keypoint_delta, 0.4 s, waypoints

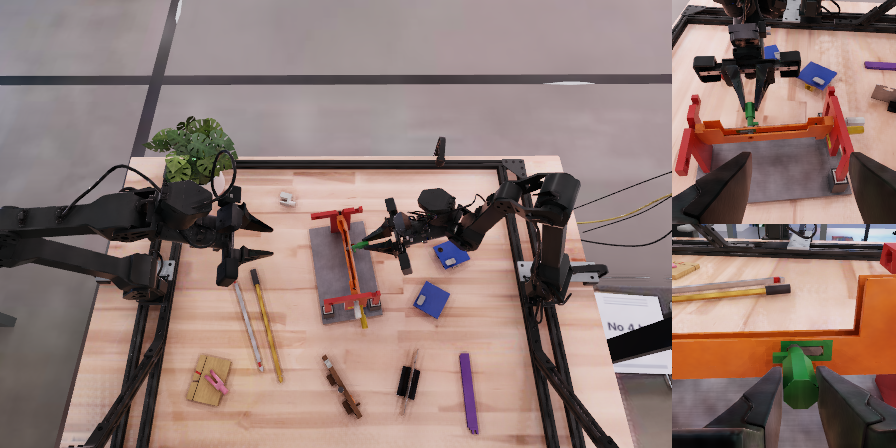R 64 946 402, -95 26 -15, -16 1 99, 15. L -139 749 324, 84 54 5, 6 -1 -100, 45. Camera 1029, -1 90 43, 100 1 0

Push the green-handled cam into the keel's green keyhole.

R494502499497500515501499486 L500500500500500495500500504
